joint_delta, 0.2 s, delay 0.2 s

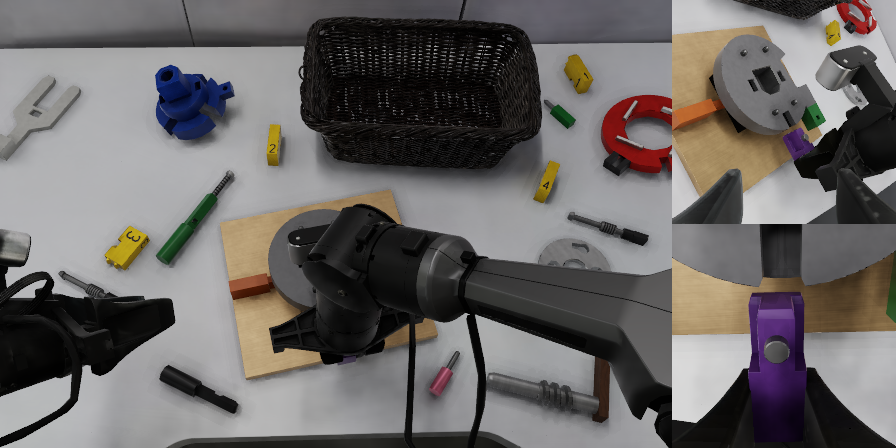R joints 58 110 -73 -2 57 47, 206 -8 62, 1 2 -100, 22 -98 -1, 20. L joints 14 50 -20 -70 60 61, 195 164 194, 49 -72 -49, -34 -67 66, 39. Camera -9 9 698, 50 -1 -87, -1 -100 1

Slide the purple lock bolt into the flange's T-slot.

R489518471494522490480 L500500500500500500501
